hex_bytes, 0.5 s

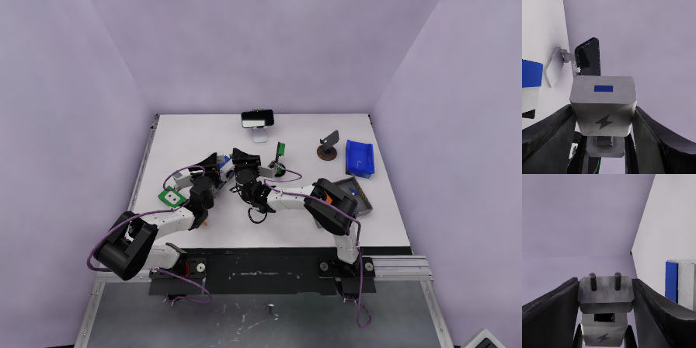R -86 769 552, -8 11 99, 8 99 -10, 44. L -175 771 530, -15 12 98, -4 -99 11, 48. Camera 951, 0 85 52, 100 0 0

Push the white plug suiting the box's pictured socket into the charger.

78D7FC8167E27E687CFFF7F68087FB8027FE801F17
